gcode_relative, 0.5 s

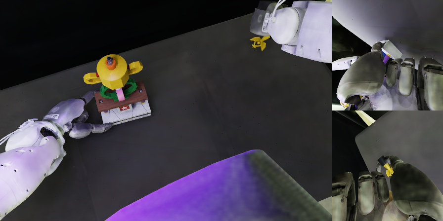R 577 -455 66, 13 -55 -83, -96 -29 5, 21, tips -29 -81 198, -24 -107 195, -14 -76 99, 6 -79 90, 22 -88 79. L 533 79 20, -6 -64 -77, 100 -10 1, 70, tips -54 58 199, -52 142 199, -18 73 100, 1 74 93, 22 80 85. Camera 187 29 789, 35 -14 -93, -37 -93 0

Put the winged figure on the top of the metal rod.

T1 G91 G1 X0.1 Y0.1 Z25.3 A0.0 B0.0 C0.0 S0.0
T2 G91 G1 X0.0 Y0.0 Z0.0 A0.0 B0.0 C0.0 S27.0
